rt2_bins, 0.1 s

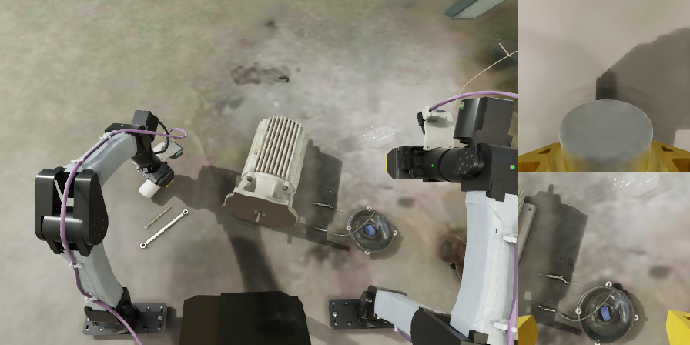R 276 -349 331, 52 0 -85, 1 -100 0, 69. L 391 266 46, 6 -4 -100, -62 -79 -1, 42. Camera -26 -16 886, 45 -2 -89, -2 -100 1

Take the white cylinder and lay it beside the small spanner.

0 128 128 128 128 128 128 62 128 128 128 128 128 128 154
